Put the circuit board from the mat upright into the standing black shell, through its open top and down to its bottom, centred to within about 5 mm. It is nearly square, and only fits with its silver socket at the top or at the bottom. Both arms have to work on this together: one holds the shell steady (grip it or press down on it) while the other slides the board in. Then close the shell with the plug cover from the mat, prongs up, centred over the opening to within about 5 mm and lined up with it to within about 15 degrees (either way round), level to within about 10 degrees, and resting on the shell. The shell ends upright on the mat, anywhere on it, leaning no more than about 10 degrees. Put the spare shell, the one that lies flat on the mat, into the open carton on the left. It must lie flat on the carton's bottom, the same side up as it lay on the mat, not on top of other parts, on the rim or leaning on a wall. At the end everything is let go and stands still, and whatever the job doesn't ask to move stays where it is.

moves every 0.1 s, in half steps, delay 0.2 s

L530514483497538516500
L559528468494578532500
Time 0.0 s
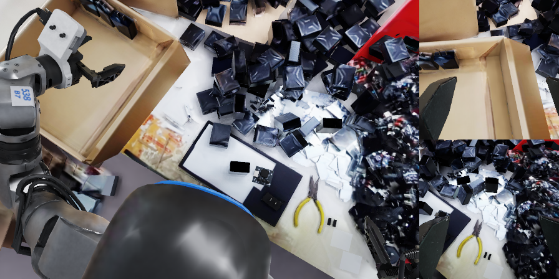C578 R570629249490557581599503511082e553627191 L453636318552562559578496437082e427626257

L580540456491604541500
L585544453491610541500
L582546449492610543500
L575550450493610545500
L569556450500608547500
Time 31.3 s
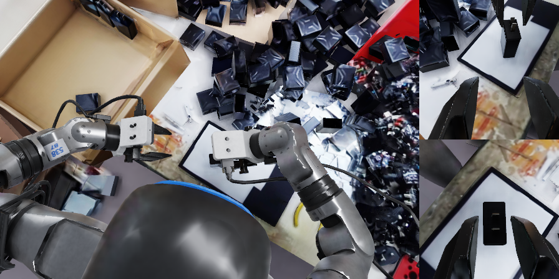C578 R504672276436577491487501599030e553630239 L480664281582557502503499400041e418609254

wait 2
R509474501
R518448502
R536440504499504504500
R546448505501508508500
R558458507500510511500
R560460506500510513500
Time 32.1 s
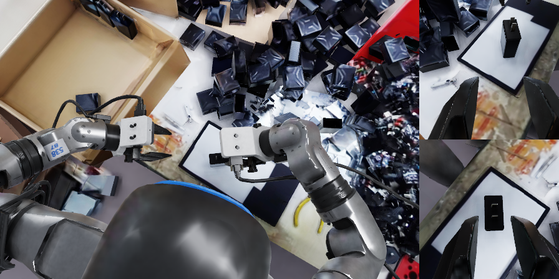C578 R509665277436576492490501599030e557627238 L480664281582557502503499400041e418609254

R538472505501506510500e525478487
R517484505502504506500e515484495
R501494504
R499496503
R501496504
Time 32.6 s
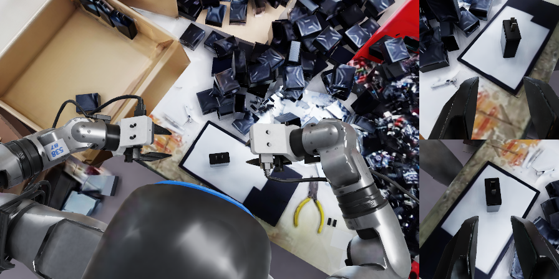C578 R518659277432573495495501600030e562624235 L480664281582557502503499400041e418609254

R501496504
R503498503
hold
hold
hold
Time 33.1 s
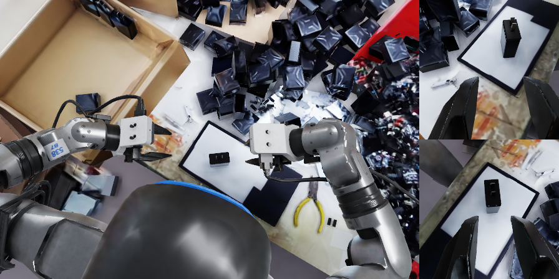C578 R517659277431572495495501600030e562623235 L480664281582557502503499400041e418609254

hold
hold
hold
hold
hold
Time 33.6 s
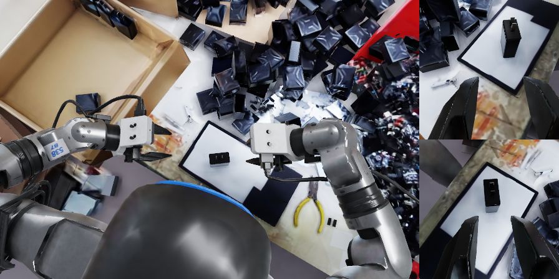C578 R517659277431572496495501600030e562623235 L480664281582557502503499400041e418609254

hold
hold
hold
hold
hold
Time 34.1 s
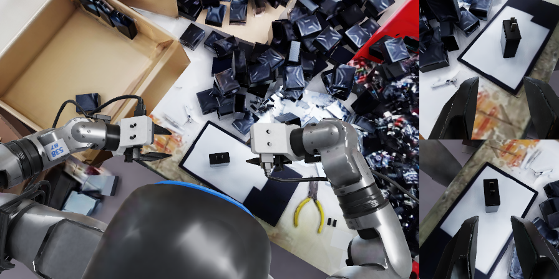C578 R518659277431572496495501600030e562623235 L480664281582557502503499400041e418609254

done
